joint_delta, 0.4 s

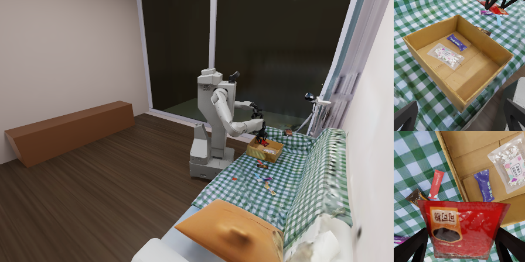R joints -51 -57 76 116 32 -8 73, 475 -168 231, 17 7 -98, 61 77 16, 70. L joints -15 49 0 -125 26 38 47, 427 193 323, 34 -75 -57, -88 -46 9, 89. Torso joints -545. Base. Camera 314 -1976 1154, -26 86 -43, 96 29 0

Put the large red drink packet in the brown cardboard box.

R518573489500541324538494
